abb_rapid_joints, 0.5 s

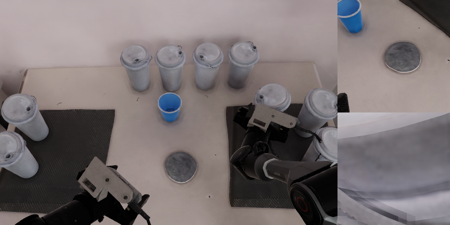R joints 23 113 -49 65 -53 -29, 453 -269 68, 82 -43 -38, -47 -88 -3, 93. L joints -44 53 -36 2 25 -4, 210 91 201, 56 -52 -65, -68 -74 0, 93. Camera -2 -14 848, 52 2 -86, -1 -100 -3
T_ROB_R: MoveAbsJ [22.6,113.4,-49.5,65.2,-52.9,-28.7], vmax, fine, tool0;
T_ROB_R: g_MoveTo 92.6;
T_ROB_L: MoveAbsJ [-44.4,52.6,-36.3,1.9,25.5,-3.9], vmax, fine, tool0;
T_ROB_L: g_MoveTo 92.8;

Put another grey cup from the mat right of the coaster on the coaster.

T_ROB_R: g_MoveTo 77.8;
T_ROB_L: MoveAbsJ [-44.4,52.6,-36.3,1.9,25.5,-4.0], vmax, fine, tool0;
T_ROB_L: g_MoveTo 78.3;
